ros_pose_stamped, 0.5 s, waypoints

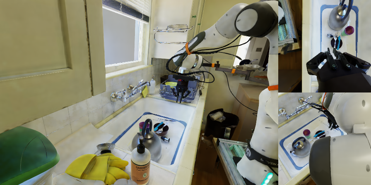R 340 -364 271, 9 33 -94, 97 -24 1, 21. Camera 416 559 636, 21 -92 -33, -97 -24 3
pose: {position: {x: 0.3404, y: -0.3636, z: 0.2706}, orientation: {x: -0.776, y: -0.606, z: -0.139, w: 0.102}}
gripper: {position: 0.0214}

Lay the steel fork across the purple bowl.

pose: {position: {x: 0.3413, y: -0.3666, z: 0.2701}, orientation: {x: -0.780, y: -0.602, z: -0.137, w: 0.104}}
gripper: {position: 0.0205}
